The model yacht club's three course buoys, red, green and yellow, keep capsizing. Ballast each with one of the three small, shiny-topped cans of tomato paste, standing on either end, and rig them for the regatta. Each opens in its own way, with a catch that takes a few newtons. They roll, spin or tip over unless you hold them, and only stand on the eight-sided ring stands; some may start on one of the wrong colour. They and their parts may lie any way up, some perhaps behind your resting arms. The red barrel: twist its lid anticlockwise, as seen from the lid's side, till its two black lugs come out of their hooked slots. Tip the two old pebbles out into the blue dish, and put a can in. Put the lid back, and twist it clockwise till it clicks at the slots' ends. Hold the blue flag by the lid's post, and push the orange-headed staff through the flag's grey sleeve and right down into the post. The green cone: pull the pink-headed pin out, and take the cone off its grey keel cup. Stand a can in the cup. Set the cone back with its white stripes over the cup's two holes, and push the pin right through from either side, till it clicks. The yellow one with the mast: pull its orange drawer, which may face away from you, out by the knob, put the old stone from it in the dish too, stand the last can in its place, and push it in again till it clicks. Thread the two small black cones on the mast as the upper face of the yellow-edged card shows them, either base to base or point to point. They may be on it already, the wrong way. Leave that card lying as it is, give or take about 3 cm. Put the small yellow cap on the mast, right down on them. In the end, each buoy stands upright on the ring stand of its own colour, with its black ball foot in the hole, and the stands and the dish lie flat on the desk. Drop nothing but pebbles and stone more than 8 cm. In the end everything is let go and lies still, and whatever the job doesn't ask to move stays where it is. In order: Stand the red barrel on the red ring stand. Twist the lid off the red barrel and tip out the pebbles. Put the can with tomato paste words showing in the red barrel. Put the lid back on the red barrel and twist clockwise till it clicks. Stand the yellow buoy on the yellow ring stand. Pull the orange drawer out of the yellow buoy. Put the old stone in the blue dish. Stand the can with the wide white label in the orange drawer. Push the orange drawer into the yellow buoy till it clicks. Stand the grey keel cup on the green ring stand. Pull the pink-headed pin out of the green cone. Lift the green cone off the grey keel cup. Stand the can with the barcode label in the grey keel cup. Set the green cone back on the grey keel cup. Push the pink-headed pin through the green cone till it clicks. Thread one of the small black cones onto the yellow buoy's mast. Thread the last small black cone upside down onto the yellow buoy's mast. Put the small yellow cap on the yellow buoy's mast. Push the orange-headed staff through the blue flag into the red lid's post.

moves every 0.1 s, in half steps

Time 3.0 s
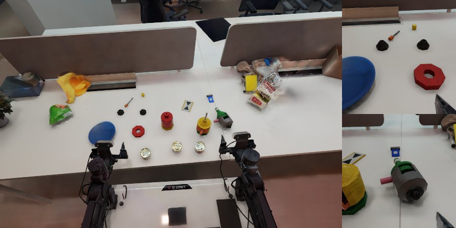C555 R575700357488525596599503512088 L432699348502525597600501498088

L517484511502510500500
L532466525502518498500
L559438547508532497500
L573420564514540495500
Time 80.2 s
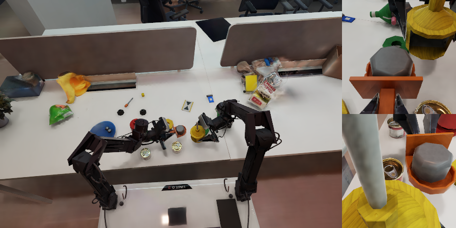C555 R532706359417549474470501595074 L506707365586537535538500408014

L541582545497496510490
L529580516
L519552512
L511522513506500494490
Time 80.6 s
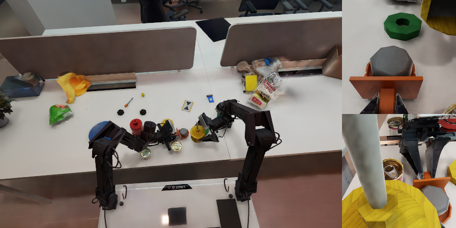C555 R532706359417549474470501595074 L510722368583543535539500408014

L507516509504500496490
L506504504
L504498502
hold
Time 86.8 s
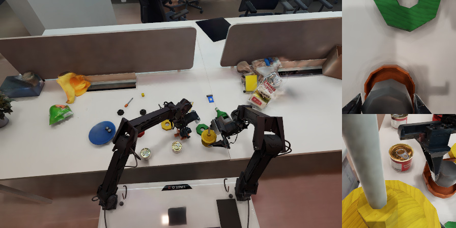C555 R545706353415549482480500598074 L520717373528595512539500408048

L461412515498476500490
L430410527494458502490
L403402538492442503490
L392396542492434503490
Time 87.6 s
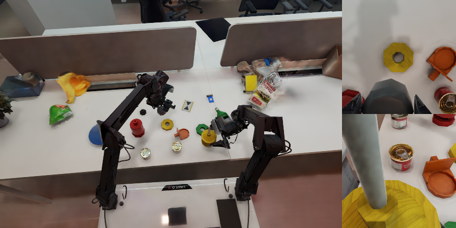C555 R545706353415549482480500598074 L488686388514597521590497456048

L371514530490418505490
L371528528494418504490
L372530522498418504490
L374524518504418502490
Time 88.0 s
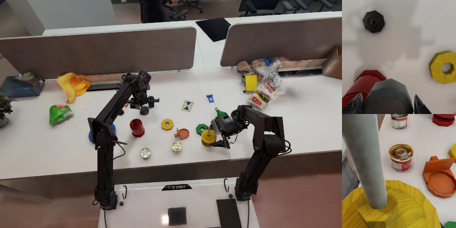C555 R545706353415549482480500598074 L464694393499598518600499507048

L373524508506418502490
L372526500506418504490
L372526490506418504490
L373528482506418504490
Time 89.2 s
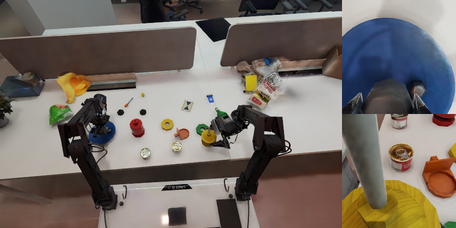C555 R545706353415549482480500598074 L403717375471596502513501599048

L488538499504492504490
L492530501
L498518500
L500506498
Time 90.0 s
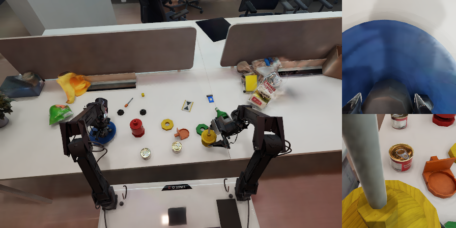C555 R545706353415549482480500598074 L402722375469595503510500600057

L500496498500500500518
hold
hold
hold
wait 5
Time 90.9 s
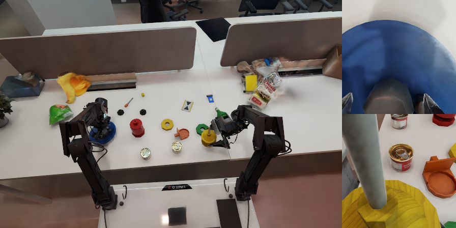C555 R545706353415549482480500598074 L402722375469595503510500600067

L510476497
L521454494500504500500
L548452476500526496507
L569464459498546494507
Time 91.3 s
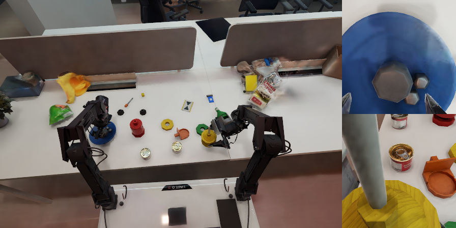C555 R545706353415549482480500598074 L408714372470595507519498598071

L591480443497564490505
L599484440497574488500
L603488446501580490500
L602490456505580490500
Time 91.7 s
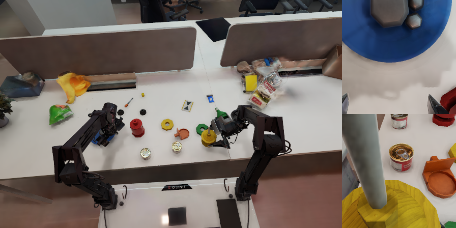C555 R545706353415549482480500598074 L427710361483597518560496580074

L599496470508580495500
L594500479512578497500
L593504489514578497500
L593504495516578497500
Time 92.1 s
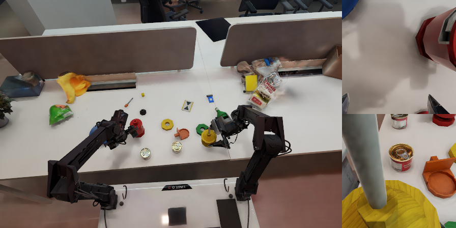C555 R545706353415549482480500598074 L445710356498596529590489541074

L593502497518580497500
L594502497520580498500
L595502495520578498500
L597502496520578498500
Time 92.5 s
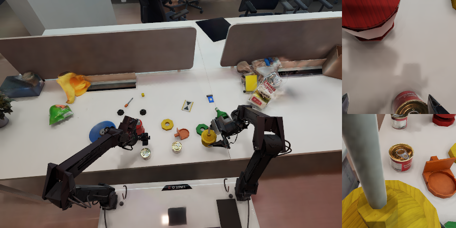C555 R545706353415549482480500598074 L462710353516592536599486492074

L597500496520578498500
L597500494522580498500
L597502492520580498500
L597502492520580498500
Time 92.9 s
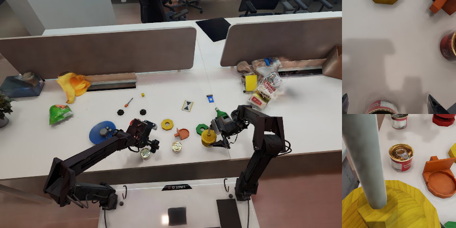C555 R545706353415549482480500598074 L478711351534588534583489445074

L597500492520580496500
L599496494523580494500
L595496493520576496500
L591496491520574496500
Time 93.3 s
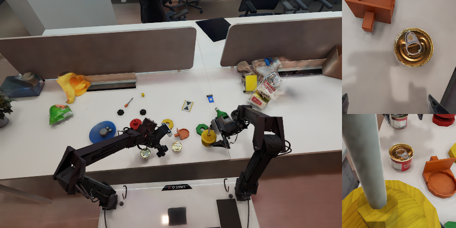C555 R545706353415549482480500598074 L492711349548584524553494415074

L571498492516558495500
L555498492512544495500
L532498499506524496500
L518496499502512496500
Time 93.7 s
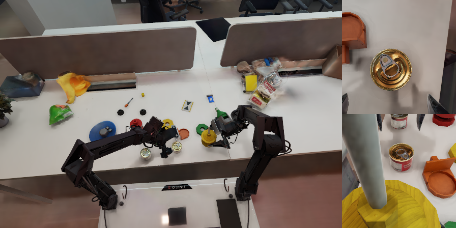C555 R545706353415549482480500598074 L501711348554583516527501404074

L510498501500504496500
L508500499
L508500499
L508500499
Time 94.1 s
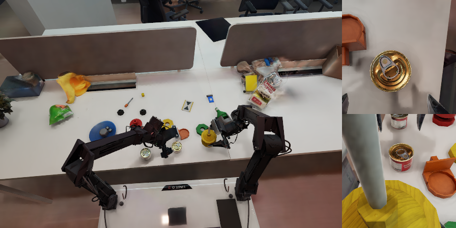C555 R545706353415549482480500598074 L502711348555582515526500404074

L506500500
hold
hold
hold
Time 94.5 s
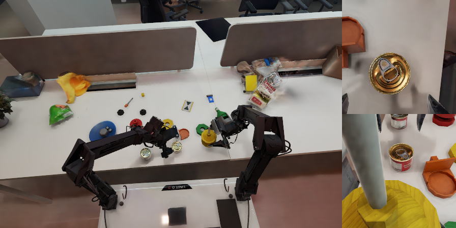C555 R545706353415549482480500598074 L502711348556582515526500403074

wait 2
L514518503
L525538508
L531546508
L529544510
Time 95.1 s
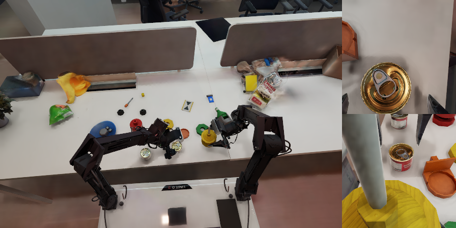C555 R545706353415549482480500598074 L507717348556582514524499403074

L523534510
L517526509
L507512509
L502504506
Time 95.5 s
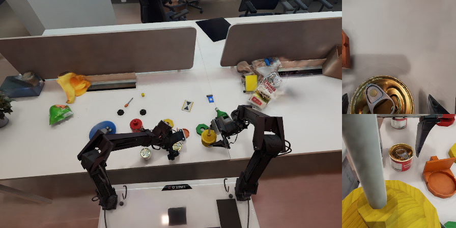C555 R545706353415549482480500598074 L510722349556582513524499403074

L500498506
L500500504
L498500504502498500460
L500500504502500500460
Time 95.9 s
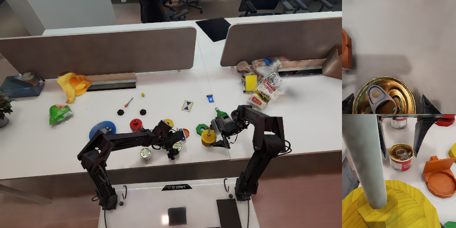C555 R545706353415549482480500598074 L510722350556581515525500403058

L498500502502500500460
L498502500500500502460
L498502500500500500460
L498502500500500500460
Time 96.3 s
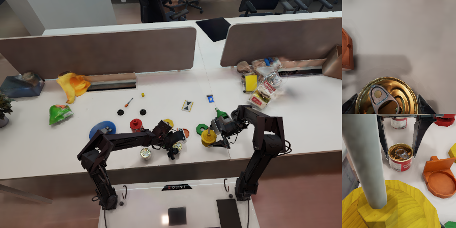C555 R545706353415549482480500598074 L510722350556581515525500403054

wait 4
L498478500
L498456498
L507434513500498500490
L520422530500496498490
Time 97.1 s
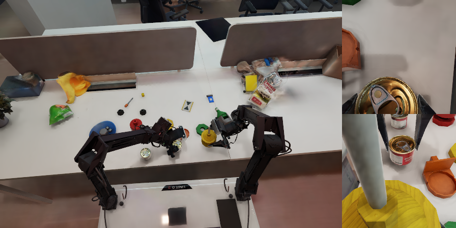C555 R545706353415549482480500598074 L511714351555582515526500403054

L533424559500490498490
L544430582498486498490
L551468592498484498490
L553500592500484500490
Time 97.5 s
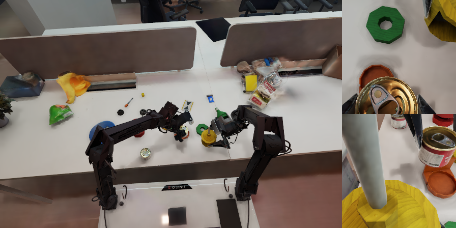C555 R545706353415549482480500598074 L519705367555581520533501406054

L537532565500488500490
L525542540500492500490
L514540521
L511534515504498496490
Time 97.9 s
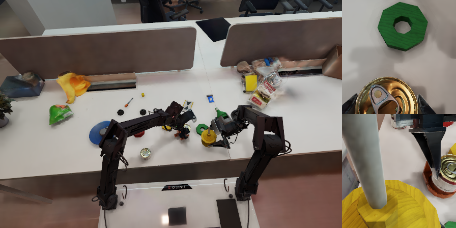C555 R545706353415549482480500598074 L523714373552583521538500407054

L507514509504500494490
L506500506
L508490505
L508490503
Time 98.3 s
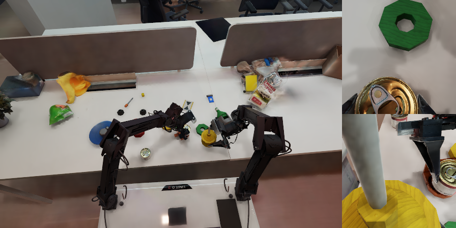C555 R545706353415549482480500598074 L523717374553582522538501408054

L508492503
L506492500
L504494500
L504494498
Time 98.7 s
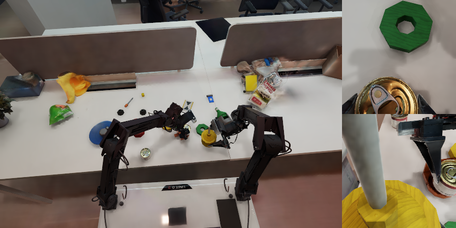C555 R545706353415549482480500598074 L523717374553582523538501408054

L504494500
L502496500
L502496500
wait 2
L496502500
L490504497
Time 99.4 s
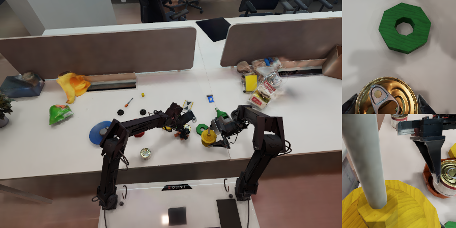C555 R545706353415549482480500598074 L523716374554581523538501407054

L490504497
L488508499
L486510497
L488508497
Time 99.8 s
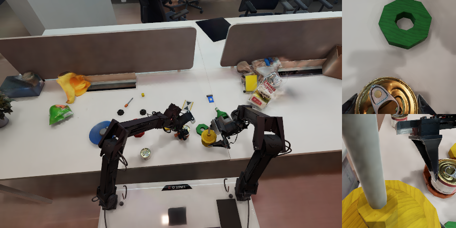C555 R545706353415549482480500598074 L522717373554581522538500408054

L492504499
hold
L496508500
L496514500
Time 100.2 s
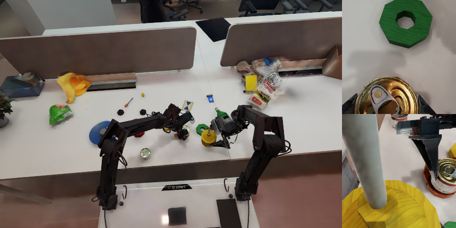C555 R545706353415549482480500598074 L521718374554581523538500408054

L496516500
L496518500
L496524500
L496524500
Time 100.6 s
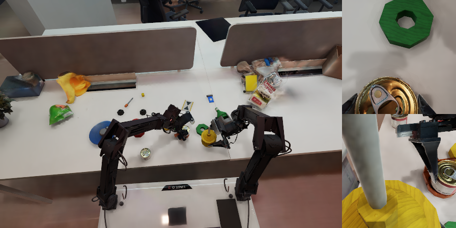C555 R545706353415549482480500598074 L522719374555580523538501408054

L496520500
L496514498
L496512498
L496512498
L496512498
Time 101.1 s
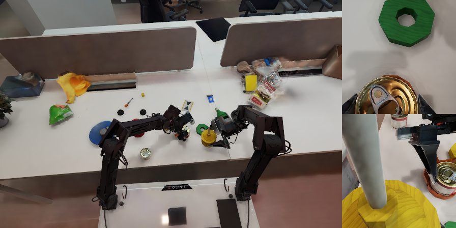C555 R545706353415549482480500598074 L521720374555581523538501408054

L496510498
L496506500
hold
hold
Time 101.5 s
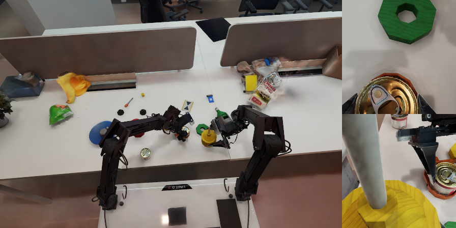C555 R545706353415549482480500598074 L521721374554581523538501408054

hold
hold
L500500500500500500515
L500500500500500500515
L500500500500500500513
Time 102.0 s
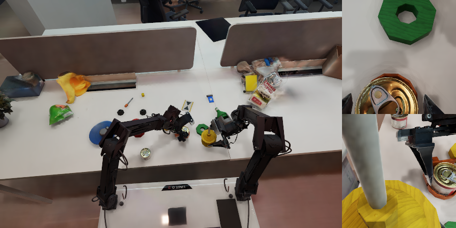C555 R545706353415549482480500598074 L521721374554581523538501408067

hold
hold
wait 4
L487482493
L471464488
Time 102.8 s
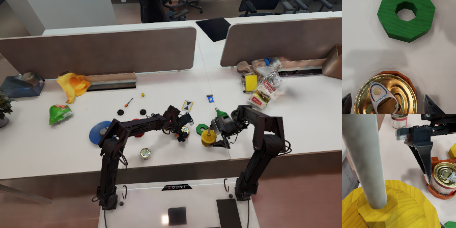C555 R545706353415549482480500598074 L520721373554581522538500408067

L449450480503500490500
L438446477506500480500
L426468474510500471500
L422484472517502465500
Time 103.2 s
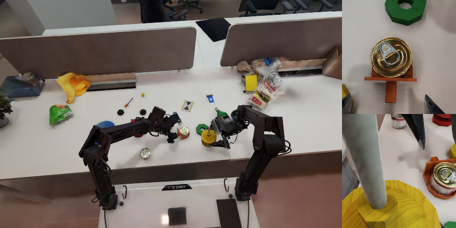C555 R545706353415549482480500598074 L506713367563574525539498408067

L446506478516504471468
L473516488516504479468
L496508496511504489479
L502496502506502494500
